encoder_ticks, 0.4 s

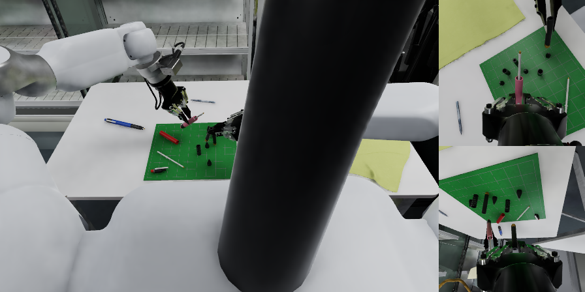R joints 31 39 -81 110 -106 8 7, 492 57 142, 35 81 -48, -93 35 -8, 10. L joints -37 -54 78 -69 -26 -3 66, 603 130 90, 7 -34 -94, -86 45 -23, 15. Camera -102 29 688, 70 1 -71, -2 -100 -3
2395,2495,1129,3296,844,2138,2127,10,1630,1432,2932,1257,1752,2015,2795,15

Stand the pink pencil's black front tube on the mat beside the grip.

2395,2661,1155,3203,982,2372,2048,0,1630,1432,2932,1257,1752,2015,2795,0
